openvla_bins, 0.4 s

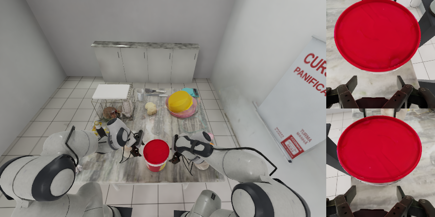R 52 344 1000, -56 52 64, 14 -71 69, 88. L -157 314 1019, 42 69 60, -14 70 -70, 88. Camera 1129, 3 -70 -72

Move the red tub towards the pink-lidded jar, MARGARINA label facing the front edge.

115 132 134 128 129 127 232 141 135 132 129 128 127 232
